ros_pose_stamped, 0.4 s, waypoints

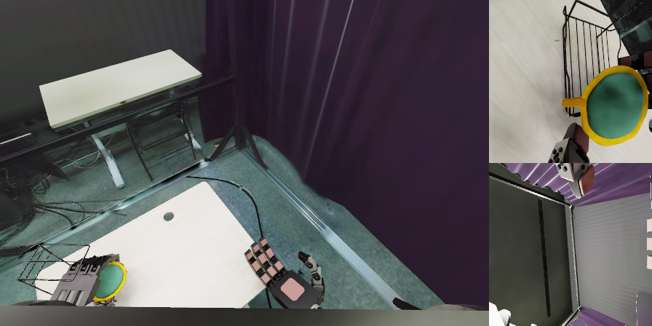R 405 -135 208, 98 -15 10, 14 99 9, 112, tips -35 85 167, 50 206 224, 48 232 198, 46 251 166. L 320 506 78, 47 -74 -47, -71 -64 29, 89, tips -36 -93 160, 24 -196 197, 2 -214 169, -4 -231 139. Base. Camera 109 0 997, 67 2 -74, 1 -100 -1
right_pose: {position: {x: 0.4047, y: -0.1346, z: 0.2077}, orientation: {x: 0.081, y: 0.667, z: -0.022, w: 0.740}}
right_gripper: {position: 0.1117}
right_thumb: {thumb_x: -0.0346, thumb_y: 0.0853, thumb_z: 0.1672}
right_index: {index_x: 0.0503, index_y: 0.2057, index_z: 0.2236}
right_middle: {middle_x: 0.0484, middle_y: 0.2317, middle_z: 0.1979}
right_ring: {ring_x: 0.0459, ring_y: 0.2508, ring_z: 0.1663}
left_pose: {position: {x: 0.3203, y: 0.5058, z: 0.0782}, orientation: {x: 0.812, y: -0.281, z: 0.402, w: 0.318}}
left_gripper: {position: 0.0894}
left_thumb: {thumb_x: -0.0358, thumb_y: -0.0927, thumb_z: 0.1596}
left_index: {index_x: 0.0240, index_y: -0.1963, index_z: 0.1970}
left_middle: {middle_x: 0.0018, middle_y: -0.2140, middle_z: 0.1689}
left_ring: {ring_x: -0.0039, ring_y: -0.2310, ring_z: 0.1386}
base: {forward: 0.0000, left: 0.0000, turn_left: 0.000}

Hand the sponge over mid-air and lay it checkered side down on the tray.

right_pose: {position: {x: 0.4048, y: -0.1347, z: 0.2075}, orientation: {x: 0.081, y: 0.667, z: -0.022, w: 0.740}}
right_gripper: {position: 0.1115}
right_thumb: {thumb_x: -0.0342, thumb_y: 0.0855, thumb_z: 0.1673}
right_index: {index_x: 0.0507, index_y: 0.2060, index_z: 0.2239}
right_middle: {middle_x: 0.0487, middle_y: 0.2318, middle_z: 0.1980}
right_ring: {ring_x: 0.0464, ring_y: 0.2510, ring_z: 0.1664}
left_pose: {position: {x: 0.3221, y: 0.5717, z: 0.0844}, orientation: {x: 0.817, y: -0.274, z: 0.396, w: 0.318}}
left_gripper: {position: 0.0883}
left_thumb: {thumb_x: -0.0361, thumb_y: -0.0925, thumb_z: 0.1596}
left_index: {index_x: 0.0239, index_y: -0.1961, index_z: 0.1969}
left_middle: {middle_x: 0.0011, middle_y: -0.2140, middle_z: 0.1690}
left_ring: {ring_x: -0.0040, ring_y: -0.2308, ring_z: 0.1385}
base: {forward: -0.0001, left: 0.0001, turn_left: -0.001}
